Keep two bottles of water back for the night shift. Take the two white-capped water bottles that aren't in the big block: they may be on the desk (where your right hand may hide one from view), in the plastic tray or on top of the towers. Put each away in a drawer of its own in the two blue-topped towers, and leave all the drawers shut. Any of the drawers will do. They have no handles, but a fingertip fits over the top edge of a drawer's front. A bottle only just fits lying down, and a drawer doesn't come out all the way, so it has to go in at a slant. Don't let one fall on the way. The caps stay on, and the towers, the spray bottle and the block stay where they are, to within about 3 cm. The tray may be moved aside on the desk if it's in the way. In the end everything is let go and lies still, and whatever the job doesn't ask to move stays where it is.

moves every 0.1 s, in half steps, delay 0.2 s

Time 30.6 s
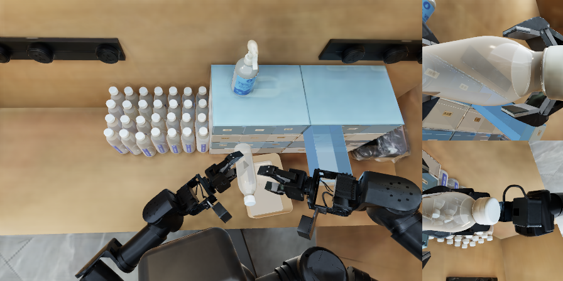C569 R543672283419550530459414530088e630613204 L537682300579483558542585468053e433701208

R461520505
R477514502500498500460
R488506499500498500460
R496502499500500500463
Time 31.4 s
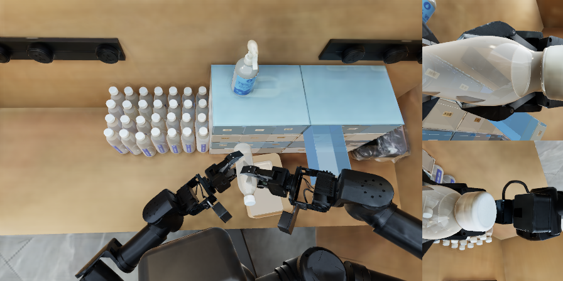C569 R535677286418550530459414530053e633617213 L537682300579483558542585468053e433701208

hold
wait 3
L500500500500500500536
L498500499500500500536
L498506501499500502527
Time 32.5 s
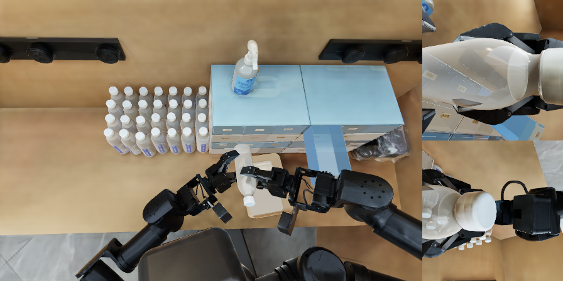C569 R535677285419551529457415530053e632616212 L537681299579482558542585469088e431701207

R607446527505486456490 L404524430e407472425
R625442536508486450490 L419524443
R629444536508484450490 L443518459
R632450534505484447490e500478529 L471508479
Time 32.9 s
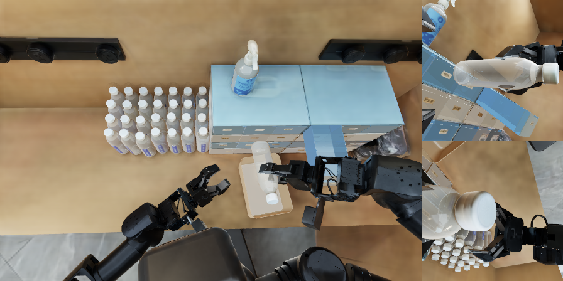C569 R552670286432571521434429524053e631612210 L521685288579482558542585469088e418697196

R630454534503484447490e500480542 L490506493
R630464534502482449490
R632476532501482446490
R617490528499484452490
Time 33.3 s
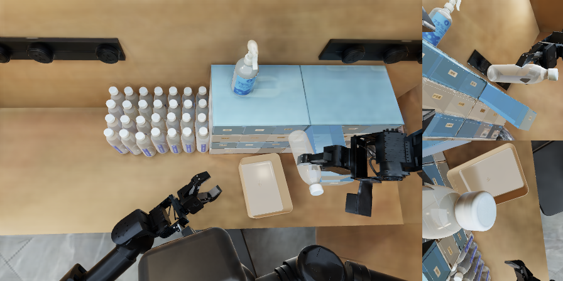C569 R580661291463592515409461512053e631607215 L516686284579482558542585468088e412695191

R600498523499486460490
R572502517498490472490
R550502513499494481490
R525502507501498490490
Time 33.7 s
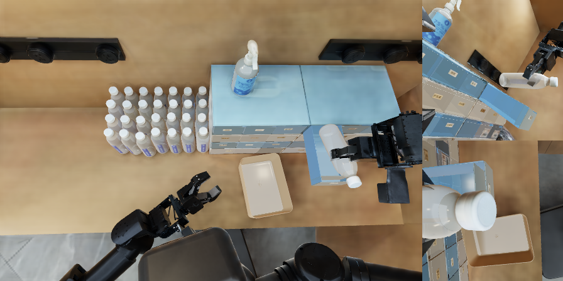C569 R603660295493599511400493500053e630604224 L516686284579482558542585468088e412695191

R507498504
R501496504
R501496504
R501498502
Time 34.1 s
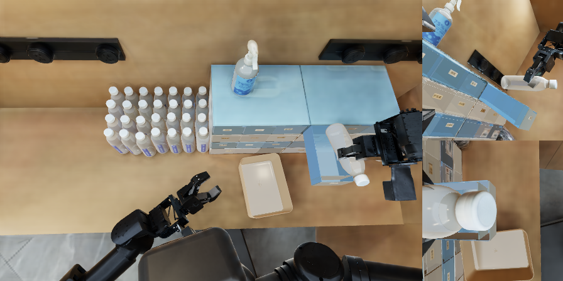C569 R608660296499599511400499497053e630604226 L515686284579482559542585468088e412695191

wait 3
R501520504498500499490
R500542508494500500490
R497562510491500502490
R497570510492500500490
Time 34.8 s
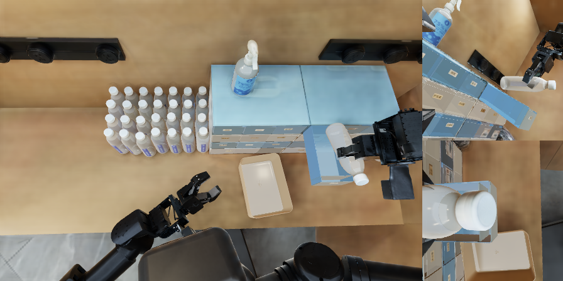C569 R608663297500599510400500498053e631605227 L515686284579482559542585468088e412695191

R496556513494498500490
R495542517
R497530524502500501490
R495522530506500502490
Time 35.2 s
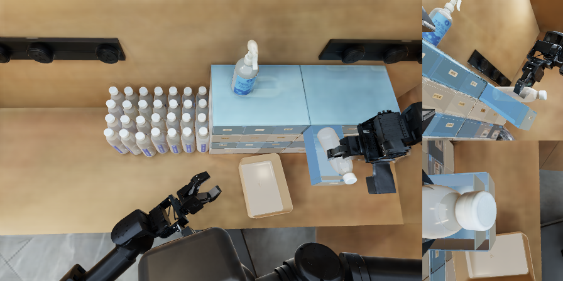C569 R608675300500600505400500498053e632611232 L515686284579482559542585468088e412695191

R495516530510500503490
R496514528512500501490
R497514526515500500490
R495514524515498500490
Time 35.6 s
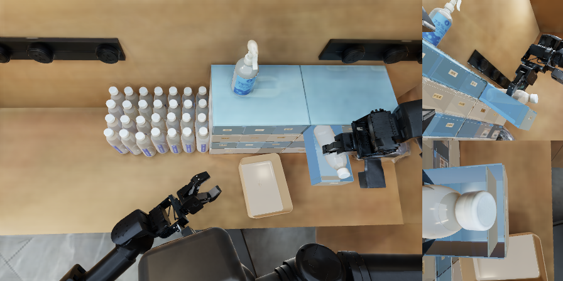C569 R608680305500599510400500498053e633615235 L515686284579482559542585468088e412695191

R496512522518498501490
R496512520520500502490
R497512512522500502490
R497516503523500500490
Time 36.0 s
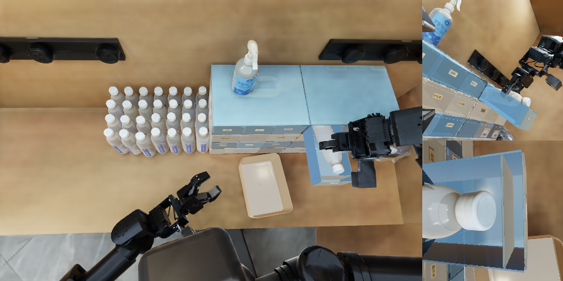C569 R608683311499598522400500498053e633618232 L515686284579482559542585468088e412695191

R498516499523500500490
R496518499523498500490
R496520499520500502490
R497520497520500502490
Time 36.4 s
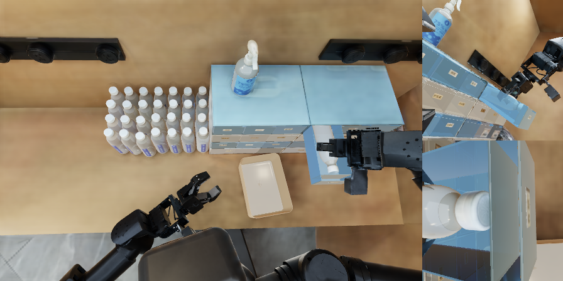C569 R608687312499593538400500498053e634620223 L515686284579482559542585468088e412695191

R499514498512500501514
R497506497502500501509
R496502499500498500506
R497502497
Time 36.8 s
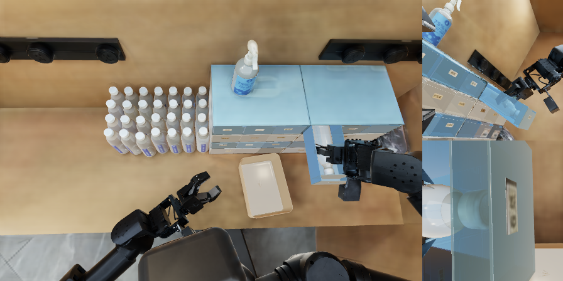C569 R608690312499588548400500498058e634622215 L515686284579482559542585468088e412695191

R499502498
R499502498
R499502498
hold
